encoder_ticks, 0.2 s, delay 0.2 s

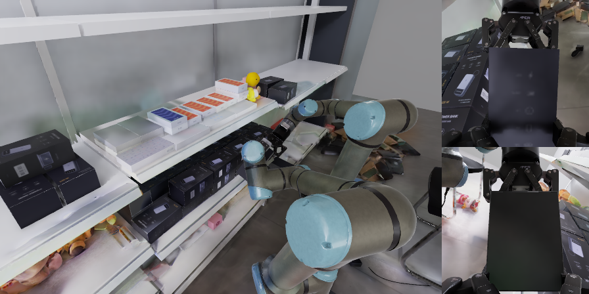R joints 55 -100 117 -65 -38 14, 412 -98 192, 11 89 -45, 91 9 40, 69. L joints 54 -109 136 -164 -109 229, 399 -7 200, 35 -67 -65, -91 -10 -39, 69. Camera -66 779 830, 55 -65 -52, -76 -65 0
2676,913,3381,1311,1611,2210,69,2661,811,3599,178,807,4656,69

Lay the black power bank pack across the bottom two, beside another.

2677,913,3381,1312,1611,2210,29,2661,810,3599,178,806,4665,29
